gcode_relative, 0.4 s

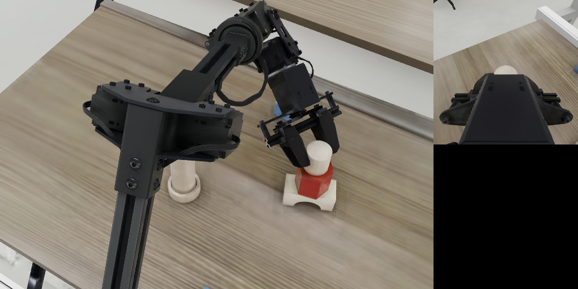R 357 -38 87, -43 -70 -57, -85 52 1, 28. Camera -23 -120 583, 54 29 -79, 48 -88 0

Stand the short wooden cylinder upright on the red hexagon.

G91 G1 X0.1 Y-0.1 Z-0.5 A0.0 B-0.1 C-0.2 S51.0
